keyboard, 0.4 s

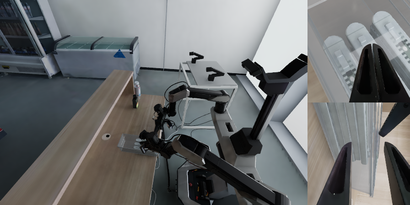R 12 795 644, -37 21 -91, -9 -98 -19, 26. L -84 785 549, -67 51 54, 63 0 78, 0. Camera 864, 0 62 78, 100 0 0

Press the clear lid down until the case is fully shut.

R> a1 r1 w1 L> d5 r34 s5
